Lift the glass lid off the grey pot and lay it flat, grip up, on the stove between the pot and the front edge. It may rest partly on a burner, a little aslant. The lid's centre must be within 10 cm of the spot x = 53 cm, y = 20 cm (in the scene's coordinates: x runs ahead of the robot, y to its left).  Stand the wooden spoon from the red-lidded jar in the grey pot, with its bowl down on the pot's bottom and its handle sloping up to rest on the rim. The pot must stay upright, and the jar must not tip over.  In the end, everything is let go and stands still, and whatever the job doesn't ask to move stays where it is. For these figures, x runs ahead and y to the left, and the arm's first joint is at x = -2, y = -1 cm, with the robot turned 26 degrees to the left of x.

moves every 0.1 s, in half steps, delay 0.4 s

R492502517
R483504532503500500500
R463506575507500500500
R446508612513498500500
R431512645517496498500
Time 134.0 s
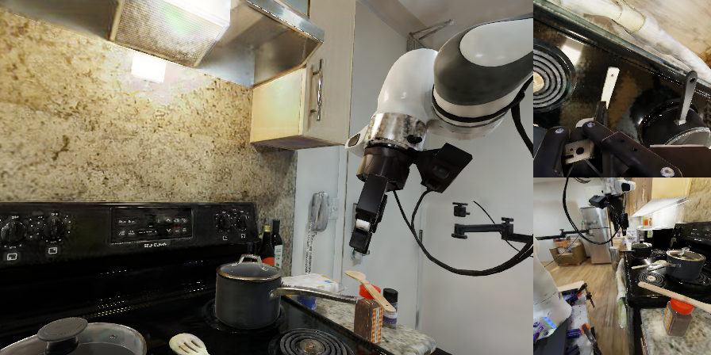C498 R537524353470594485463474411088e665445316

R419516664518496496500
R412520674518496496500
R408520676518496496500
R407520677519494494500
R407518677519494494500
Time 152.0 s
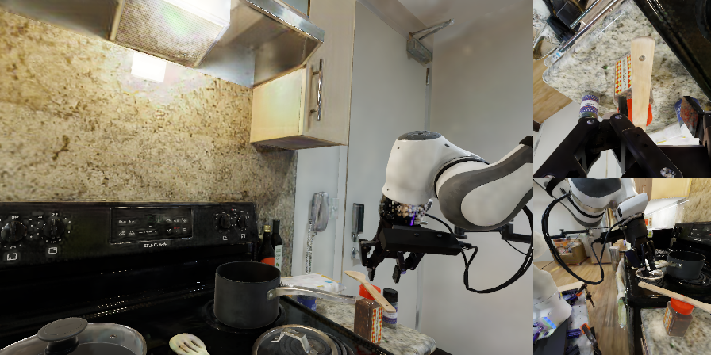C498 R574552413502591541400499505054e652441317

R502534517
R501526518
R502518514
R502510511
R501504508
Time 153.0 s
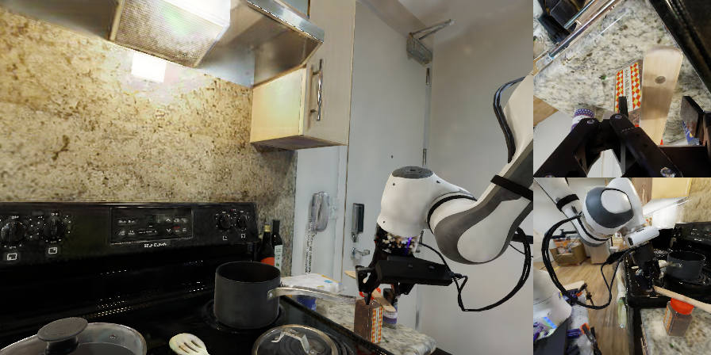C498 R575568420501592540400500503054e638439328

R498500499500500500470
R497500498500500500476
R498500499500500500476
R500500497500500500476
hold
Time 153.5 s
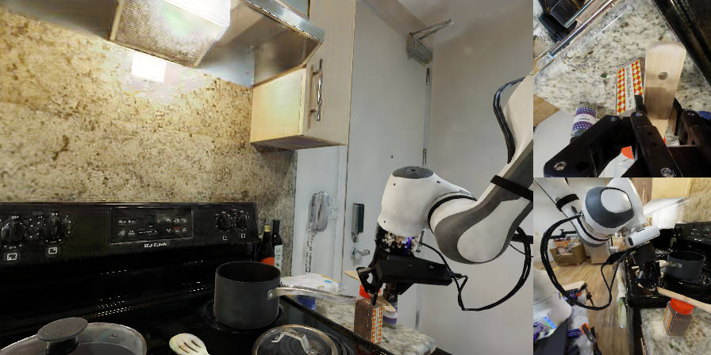C498 R575568420501591541400500504025e638439328

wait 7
R501482498
R501462498
R486420492
R472380487
R443354472497496498490
R421344458495494496490
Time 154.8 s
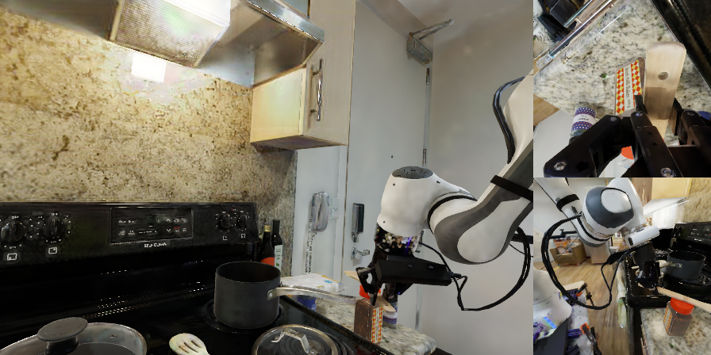C498 R575568420501591541400500504024e639439327

R392374441490490497490
R369410431482486497490
R351448428476484495490
R342470431473482492490
R335484436472482491490
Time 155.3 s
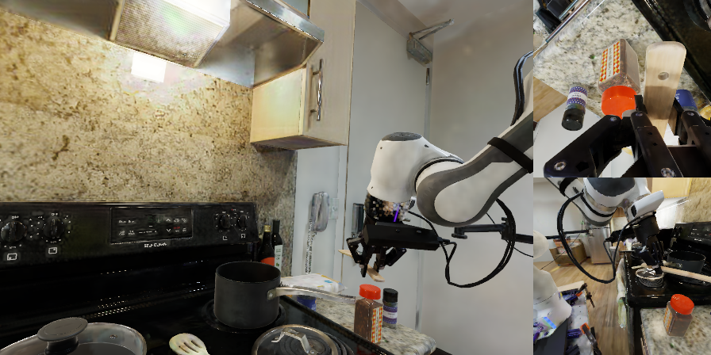C498 R566548418501591541400499505024e645440321

R329488439472482491490
R326490442472482491490
R324488441472482491490
R330486443474482491490
R338486443474484491490
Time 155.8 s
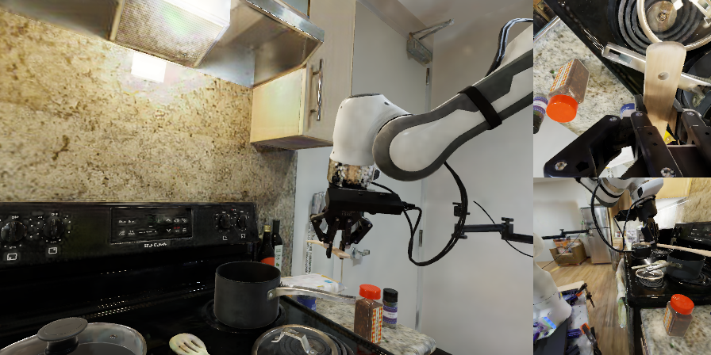C498 R539537404497595531400498498024e638440324

R368490456479486492490
R398492466482488494490
R437496480486490495490
R466496489489492494490
R486496492494494495490
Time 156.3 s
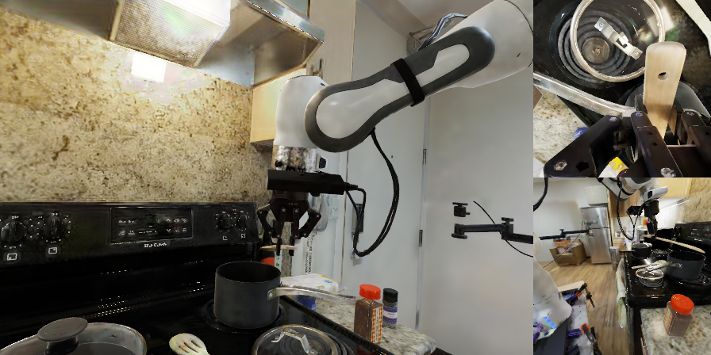C498 R510534393498598517400499490024e619442332

R494496491494494495490
R497496490495494496490
R498498489494494498490
R497498490494494498490
R498500493
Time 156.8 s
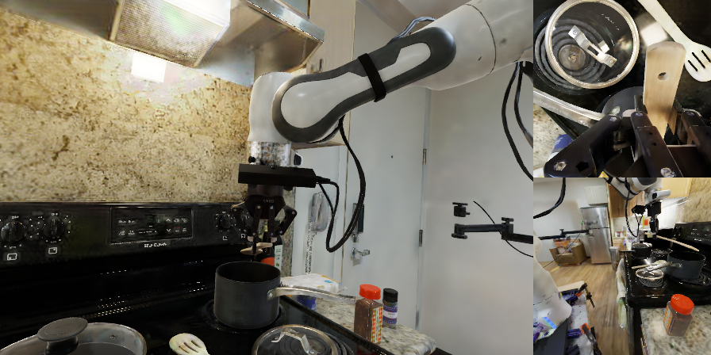C498 R500534391498599513401500488024e610445336

hold
hold
hold
hold
hold
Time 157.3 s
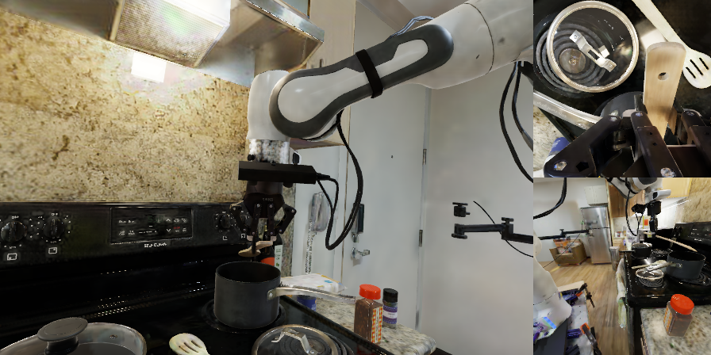C498 R500533389499599510401501485024e610445336

hold
hold
R500510507496500499490
R498522516490500497490
R495546536476500495490
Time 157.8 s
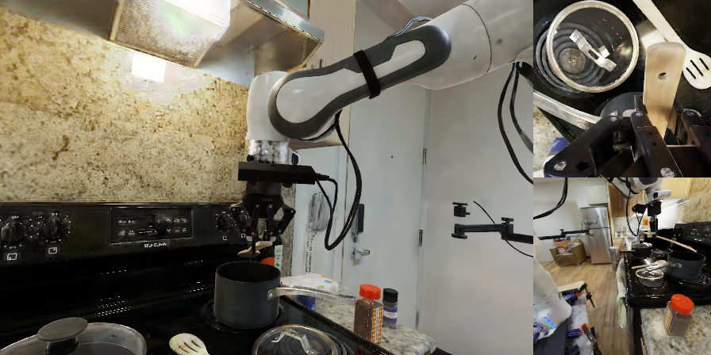C498 R500533390500599510401501485024e609445337

R488566556465500494490
R485576566462502494490
R481578568463502492490
R480566553474500495490
R479550534482500497490
R484536518491500498490
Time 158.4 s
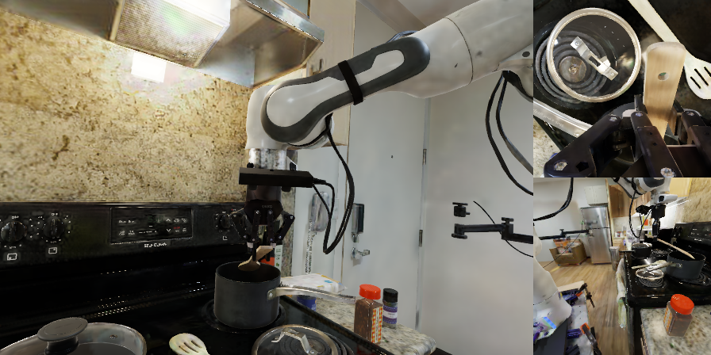C498 R500539393502600498401501485024e605448340

R488528509
R494514505
R498506503
R498502503
hold
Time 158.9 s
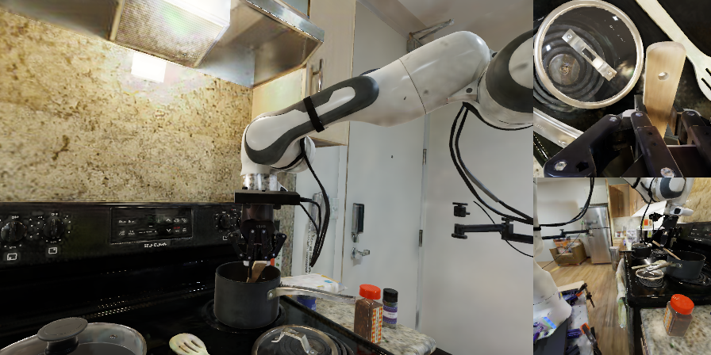C498 R498551401504599483401502485024e595456349

hold
hold
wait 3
R500500500500500500529
R500500500500500500529
R500500500500500500529
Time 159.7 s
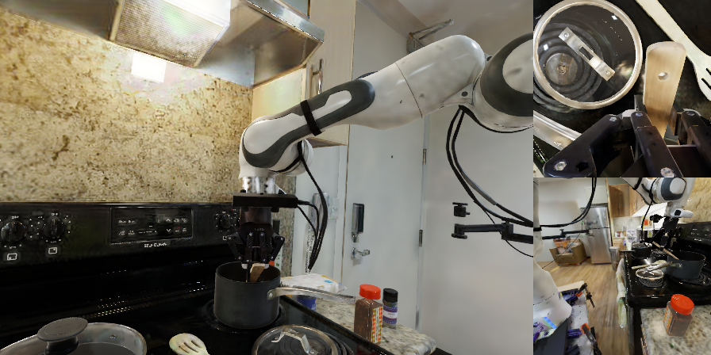C498 R498552401505598483401502485024e593457350

R500500500500500500520
R500500500501500498511
hold
hold
hold
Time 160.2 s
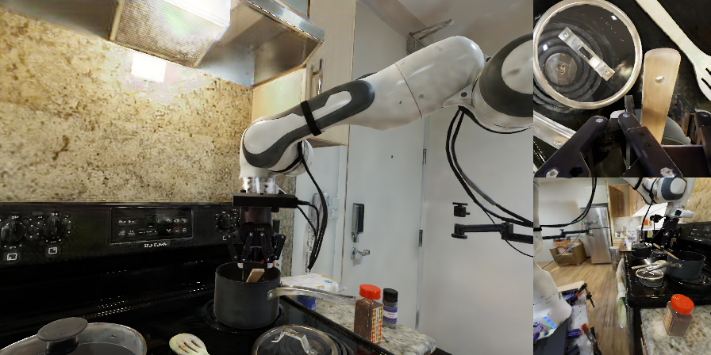C498 R498552401504598483401502485047e594457350

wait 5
R502484497507500500500
R503466492512500504500
R504428481522502507500
R507394470533502510500
R511390466534502511500
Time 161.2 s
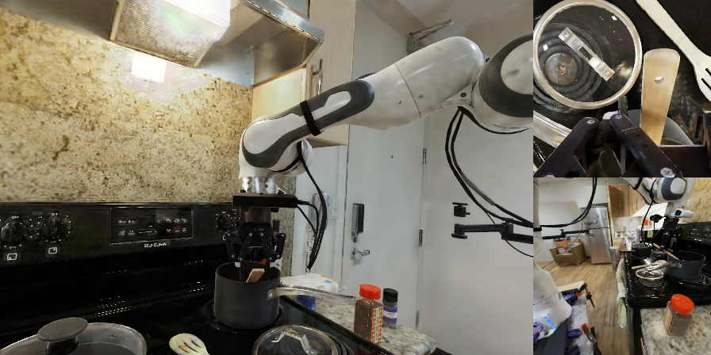C498 R498552401505598483401502485054e594457350

R518402463529502512500
R523442472518502509500
R524476485510502507500
R521500496506502505500
R514508501
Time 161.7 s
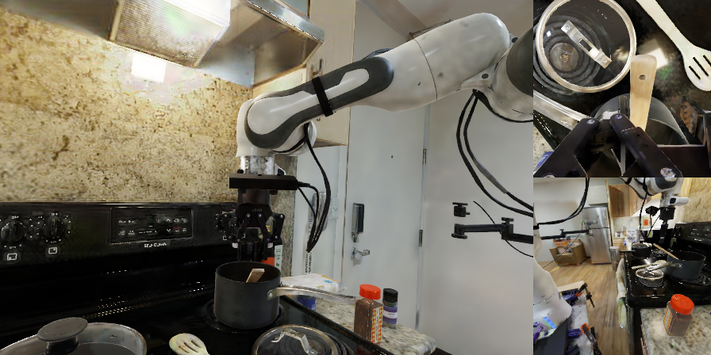C498 R496538399503600497401502484054e598453345

R512508501
R510504500
R511500498
R511498496
R508498496
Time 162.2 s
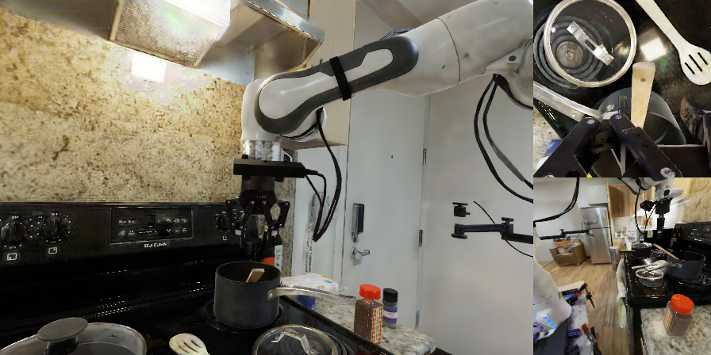C498 R497533397501600503401502485054e603449341

R502498497
hold
hold
R496502502
R496502502
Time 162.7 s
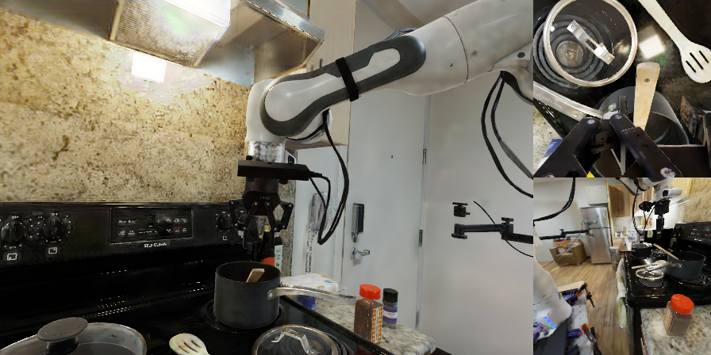C498 R499533396499600504401500485054e605448340

R496502502
R496502502
R496502502
R496502502
R496502502
R496502502
R496502502
R496502502
R496500502
R496498502
R496498502
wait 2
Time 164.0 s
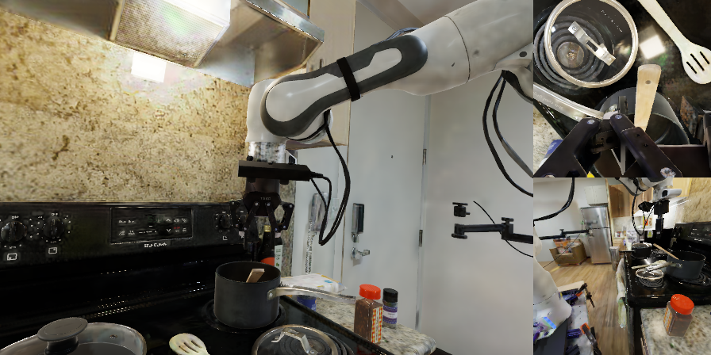C498 R499533396500600504401500485054e605447340

hold
hold
hold
hold
hold
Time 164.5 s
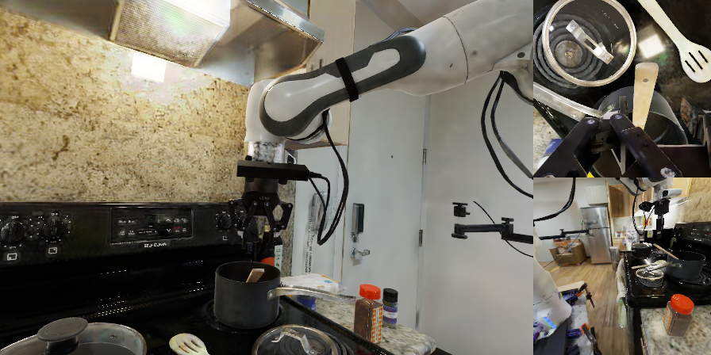C498 R498533396499600504401500485054e605448340

done
